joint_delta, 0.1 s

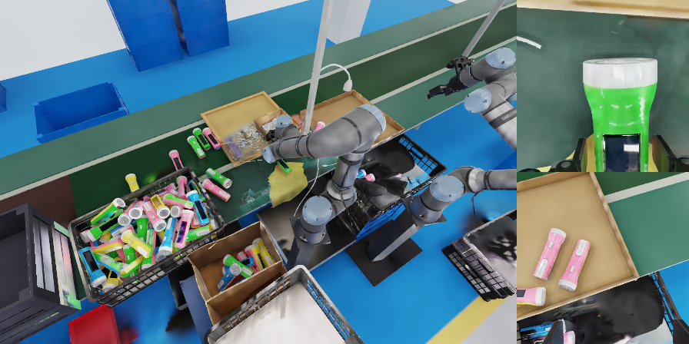R joints -72 -54 -111 -78 81 15, 378 -367 415, 47 -1 -88, 1 -100 2, 87. L joints -64 -95 -132 -42 90 0, 423 360 29, 0 0 -100, 42 -91 0, 56. Camera -461 643 1186, 58 -11 -81, -18 -98 0

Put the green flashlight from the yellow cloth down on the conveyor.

R500500500500500500501 L500491496514500505495
